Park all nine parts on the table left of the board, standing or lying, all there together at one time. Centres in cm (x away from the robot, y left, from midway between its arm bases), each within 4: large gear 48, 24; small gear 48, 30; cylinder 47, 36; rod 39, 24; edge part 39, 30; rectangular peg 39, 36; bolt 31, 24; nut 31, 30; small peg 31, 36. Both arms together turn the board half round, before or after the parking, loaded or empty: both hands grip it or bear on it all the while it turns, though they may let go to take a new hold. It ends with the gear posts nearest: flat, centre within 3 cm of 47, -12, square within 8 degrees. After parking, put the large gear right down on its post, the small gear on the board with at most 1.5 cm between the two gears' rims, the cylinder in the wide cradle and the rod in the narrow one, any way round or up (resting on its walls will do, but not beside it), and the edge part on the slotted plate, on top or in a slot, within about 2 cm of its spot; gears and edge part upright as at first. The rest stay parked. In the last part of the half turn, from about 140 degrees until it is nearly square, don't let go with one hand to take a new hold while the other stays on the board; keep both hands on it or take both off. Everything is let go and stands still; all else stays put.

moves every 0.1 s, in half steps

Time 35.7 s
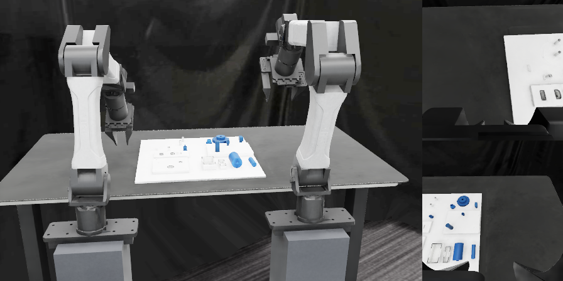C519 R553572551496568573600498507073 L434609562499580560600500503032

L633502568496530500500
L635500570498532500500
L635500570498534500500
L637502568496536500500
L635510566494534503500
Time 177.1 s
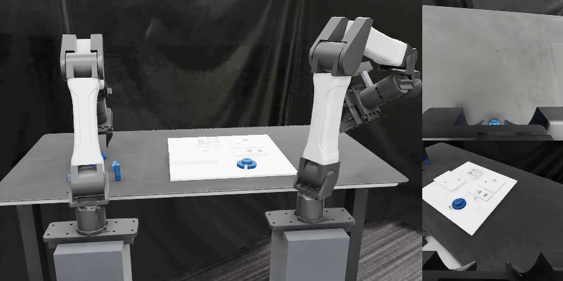C519 R597589531448558563576499565048 L411617575489581558598500519033

L502546482486498499500
L502536482488498499500
L503522486492498499500
L503510488
L503506490
L503506490
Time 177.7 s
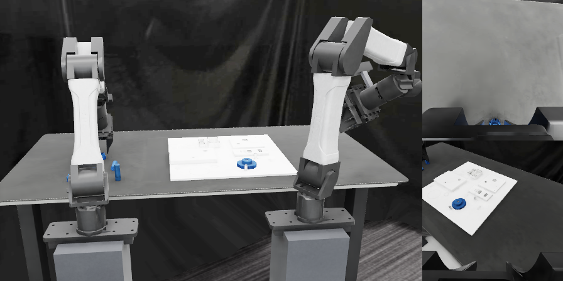C519 R597589531448558563576499565048 L411621574490583555598500519033

L503506490
L503506492
L501504494
hold
L498496502
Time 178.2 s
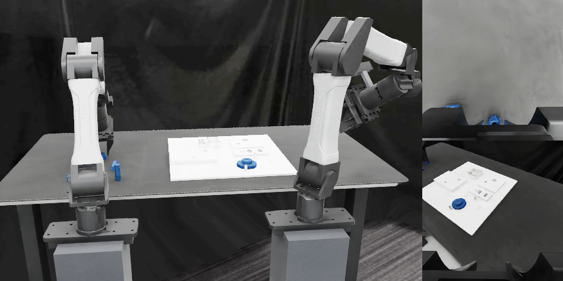C519 R597589531448558563576499565048 L411622572490584553598499519033

L498496502
L498496502
L498496502
L498496502
L498496502
L498496502
L498496502
L498496502502500502473
L498496502502500502473
L498496502500500502486
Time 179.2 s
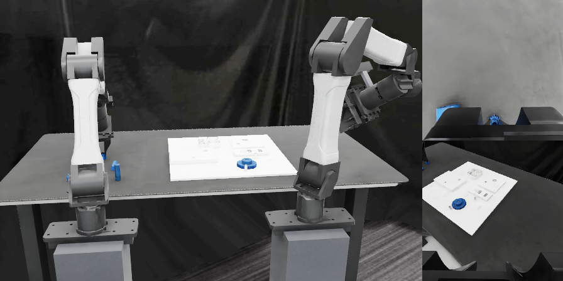C519 R597589531448558563576499565048 L411622572490584553598499519012

L498496502500500502494
L498496502500500502494
L498498502500500500494
L500480502504500502490
L500462502508500501490
L504424504518502504490
L510384503527504506490
L548384500527512506490
L584404500522520504490
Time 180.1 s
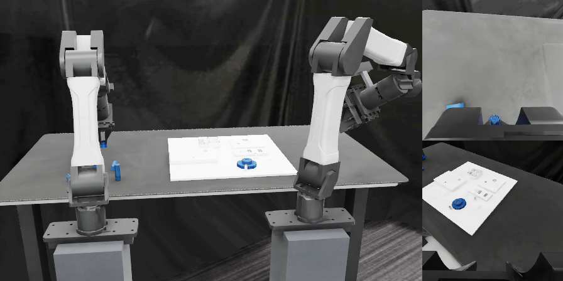C519 R597589531448558563576499565048 L415609572490578561599500517012

L622450491512528501490
L639486483502532500490
L639500481500534500490
L635492484502532500490
L633482484504530500490
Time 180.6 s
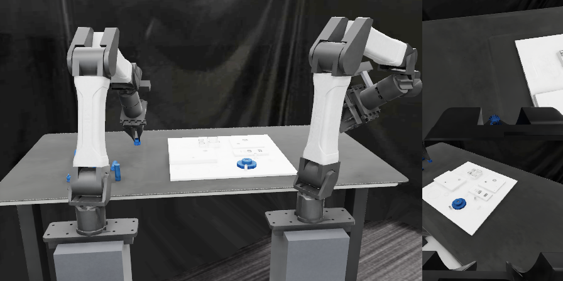C519 R597589531448558563576499565048 L444609570505579562600500492012

L633478486506530497490
L633478484504530498490
L633478486504530498490
L635478488502532498490
L638476494502532498490
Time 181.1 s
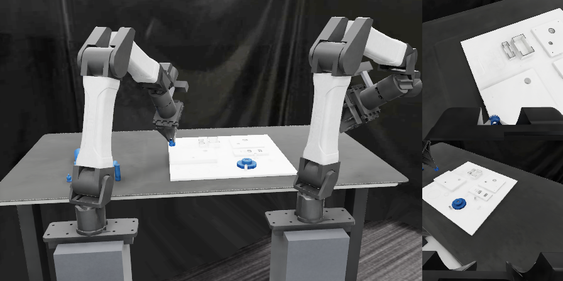C519 R597589531448558563576499565048 L473607565520578559595500468012

L638484497502532498490
L638498494498532500490
L635508486494532503490
L635508486494534503490
L635506488496534502490
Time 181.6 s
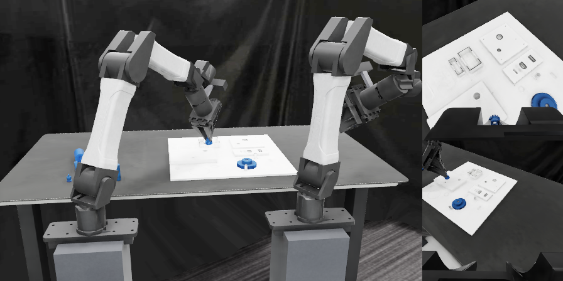C519 R597589531448558563576499565048 L503606563532578553585500448012

L636506490496534502490
L608534494492530505490
L580564497489524507490
L538582497487516509490
L512586499485510511490
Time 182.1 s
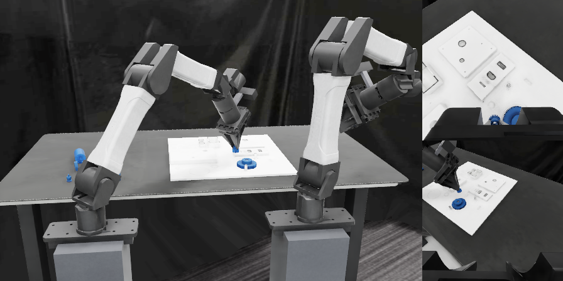C519 R597589531448558563576499565048 L521614561536581546578501437012

L502562500489508507490
L507538505492506503490
L509514509498506498490
L511504511500506498490
L509506507500506498490
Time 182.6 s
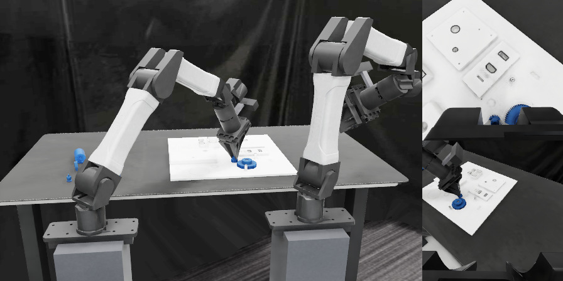C519 R597589531448558563576499565048 L521620561533584543578501437012

L509506507500506498490
L507506507500506498490
L507506507500506498490
L507504505500506498490
L506504503
L502504502
L502504502
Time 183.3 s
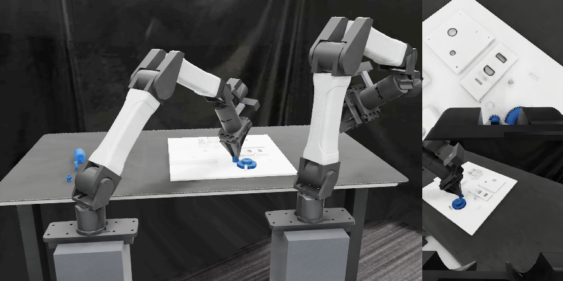C519 R597589531448558563576499565048 L522621562535584542576501435012

L500504502
hold
L498504500
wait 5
L498504500498500500515
L498504500498500500515
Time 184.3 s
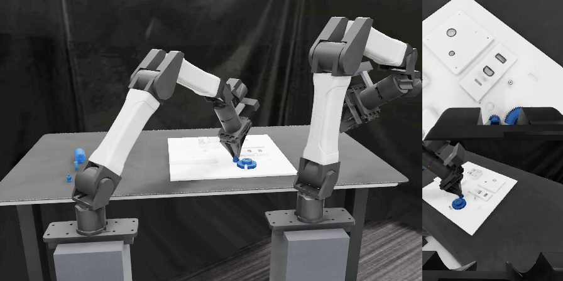C519 R597589531448558563576499565048 L522621562536584541576500435013

L500502500500500500515
L500498500
L504490498
L504486500
L504474500
L504462500506500495500
L504450502507500493500
L506438501509500491500
L511412513519498484500
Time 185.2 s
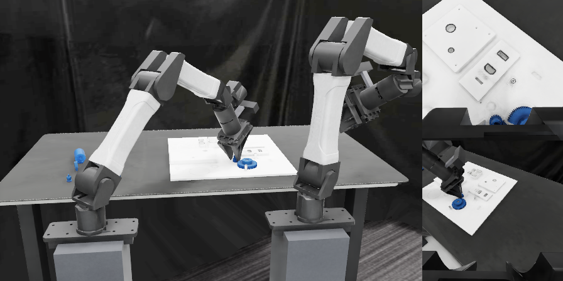C519 R597589531448558563576499565048 L521622562535584541576500435028

L514388525528496477500
L476380524537486470500
L438384520541474468500
L388408508539464470506
L367424514537458470506
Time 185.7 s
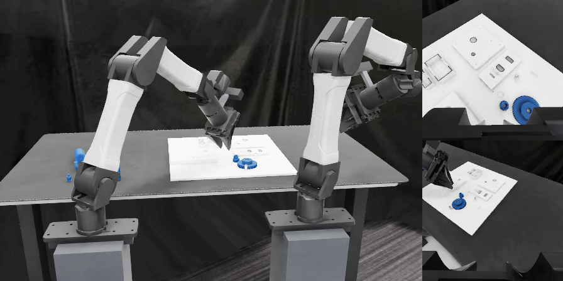C519 R597589531448558563576499565048 L510611559540574554581500441031

L355438513540454474500
L352444509540452478500
L354444505540454480500
L356442503542454480500
L354442503543454482500
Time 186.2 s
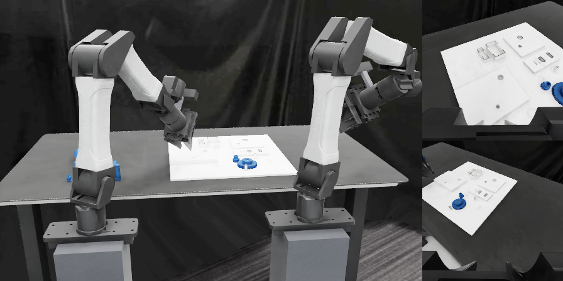C519 R597589531448558563576499565048 L479610555529561574593500463034

L352444501543454486500
L349448498543456488500
L349450496543456490500
L349454492544458494500
L350456487542460496500
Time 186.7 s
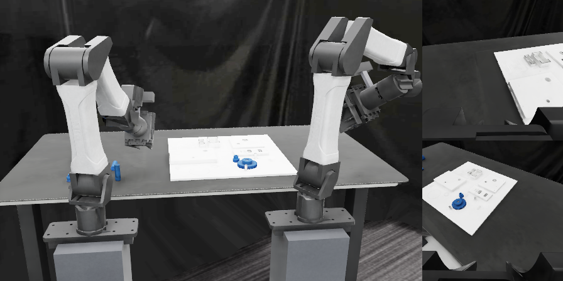C519 R597589531448558563576499565048 L448608551509546589600499491034

L360480485530466499500
L370506484518472502500
L412534480500482502500
L450558476486492501500
L486548481484500499500
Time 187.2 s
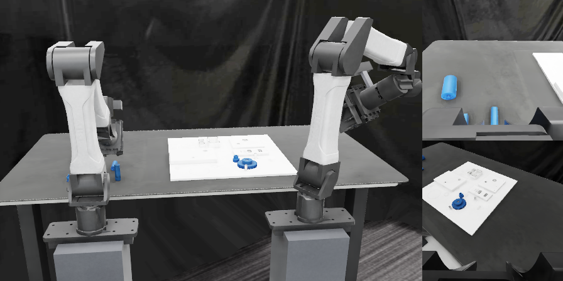C519 R597589531448558563576499565048 L426614547491544590599500510034

L501528484490502499500
L501510488
L499508488
L499508488
L499508488
L499508488
L499506490
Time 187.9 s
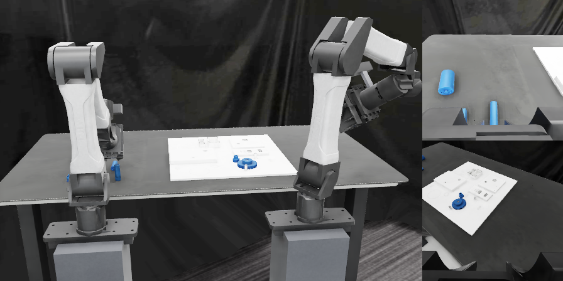C519 R597589531448558563576499565048 L426616546492546588600500510034

L499502494
hold
L500496500
L500496500
hold
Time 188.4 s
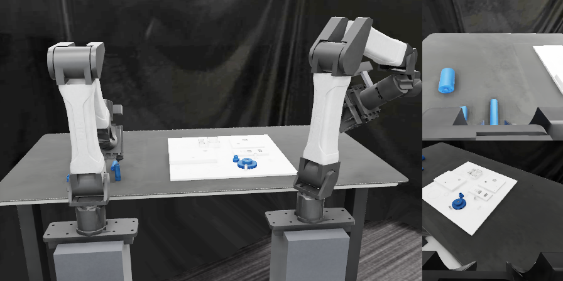C519 R597589531448558563576499565048 L426617546492547588600500509034

hold
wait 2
L499502514
L499506530498502500500
L497512551
L495516573496502500500
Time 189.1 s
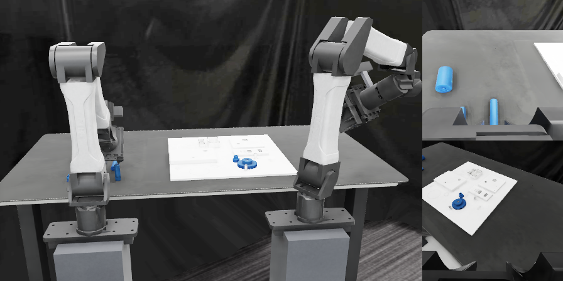C519 R597589531448558563576499565048 L426619548492549587600500509034

L495518561496502500500
L498520542496502500500
L500522518494500501500
L499520512
L499508516
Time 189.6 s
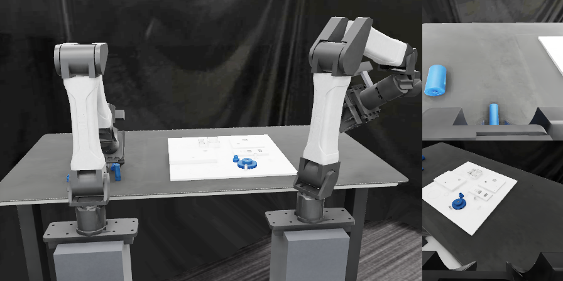C519 R597589531448558563576499565048 L426624551493553584600500508034

L497504516
L498502518
L498500518
L498500518
L498500518
L498496518
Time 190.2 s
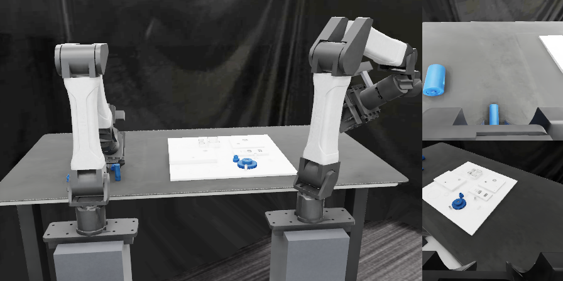C519 R597589531448558563576499565048 L425624552493554584600500508034

L499498514
L499496508
L500496504
L500498504
L500496504
L500496502
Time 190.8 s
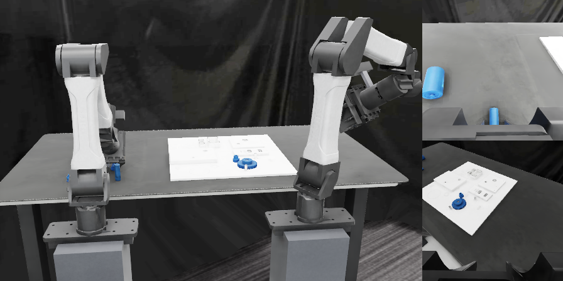C519 R597589531448558563576499565048 L425624553493553584600500508034

hold
hold
L500498500500500500472
L500498500500500500473
L500498500500500500486
L500498500500500500494
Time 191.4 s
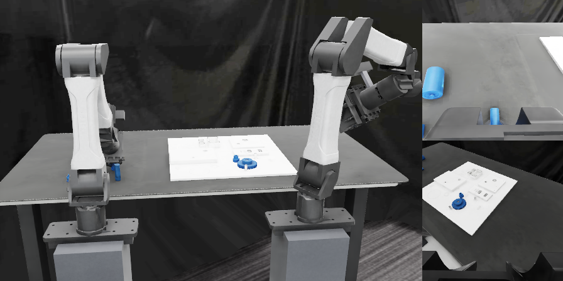C519 R597589531448558563576499565048 L425624553493553584600500508013

L500498500500500500494
L500498500500500500494
L498480500506500499490
L498462500510498501490
L502428504520496502490
L507398507528492501490
L536420525520488502490
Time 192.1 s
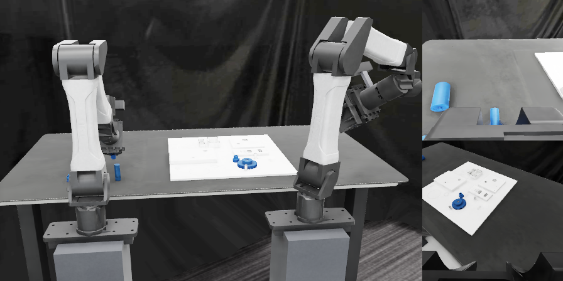C519 R597589531448558563576499565048 L425615556492545589600501509013

L568458542508486499490
L596496560494488497490
L600516567488486495490
L594530566484484495490
L592536562482484498490
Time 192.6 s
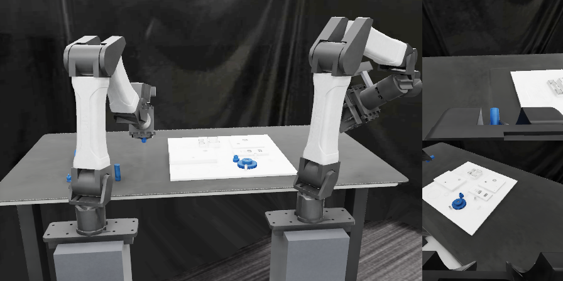C519 R597589531448558563576499565048 L447606571494539592600501506013

L592536562480486500490
L594534562480486500490
L594534560480486500490
L594536558480486502490
L593540556478488502490
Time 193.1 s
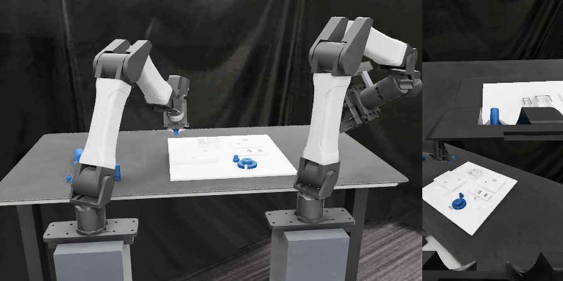C519 R597589531448558563576499565048 L471606589493542590600501507013

L593542556478488504490
L589554552478490502490
L583566549480492500490
L549582528480492500490
L519590510480492502490
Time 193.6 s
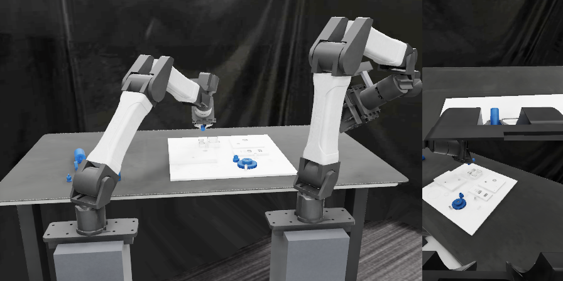C519 R597589531448558563576499565048 L494609605495545589600498507013

L493578491482492504490
L489554487486492503490
L489534489492492501490
L491526493494492501490
L489526493494492501490
